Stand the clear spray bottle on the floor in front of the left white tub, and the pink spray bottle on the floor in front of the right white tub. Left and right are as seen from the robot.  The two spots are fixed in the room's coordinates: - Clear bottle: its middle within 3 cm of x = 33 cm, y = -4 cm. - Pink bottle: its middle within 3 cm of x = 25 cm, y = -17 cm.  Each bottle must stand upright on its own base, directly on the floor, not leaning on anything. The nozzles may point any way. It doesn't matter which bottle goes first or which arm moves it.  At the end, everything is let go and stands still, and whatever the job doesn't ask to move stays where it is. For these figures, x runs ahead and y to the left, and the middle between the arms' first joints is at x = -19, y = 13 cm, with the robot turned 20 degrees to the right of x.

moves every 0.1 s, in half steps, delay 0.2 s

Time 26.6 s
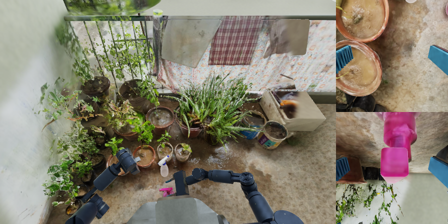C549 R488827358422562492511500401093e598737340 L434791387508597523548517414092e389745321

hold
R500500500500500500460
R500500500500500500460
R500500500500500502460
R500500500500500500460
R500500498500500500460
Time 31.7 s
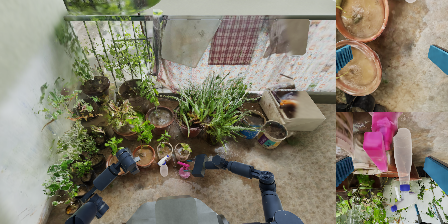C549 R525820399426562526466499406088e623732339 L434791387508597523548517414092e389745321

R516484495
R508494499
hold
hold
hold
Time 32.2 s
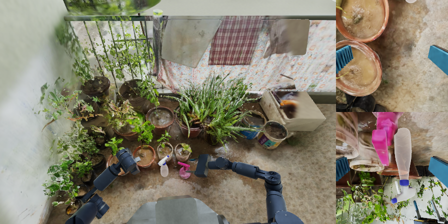C549 R529817398426562527466500406093e630729337 L434791387508597523548517414092e389745321

R527492484492502505500e529504484
R583468451476506518500e589504445
R620438430472508528500e626496414
R603438449482506523500e599490424
R548470478493502509500e543494464
R508494497
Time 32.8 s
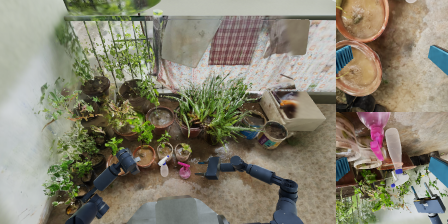C549 R547808388419555521464482408093e645729328 L434791387508597523548517414092e389745321

hold
hold
hold
hold
hold
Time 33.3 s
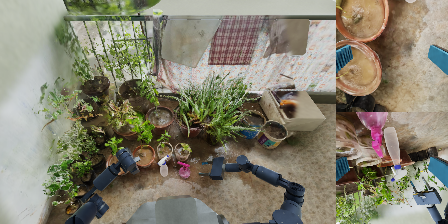C549 R550806387418553520464479409093e650729323 L434791387508597523548517414092e389745321

hold
hold
hold
hold
hold
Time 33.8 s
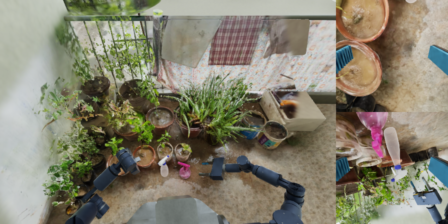C549 R550806386418553520464479409093e650729323 L434791387508597523548517414092e389745321

hold
hold
hold
hold
hold
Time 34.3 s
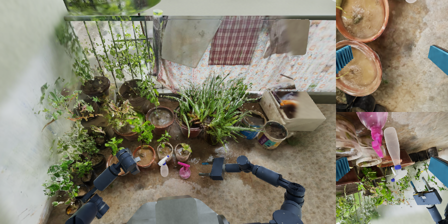C549 R550806386418553520464479409093e650729323 L434791387508597523548517414092e389745321

done
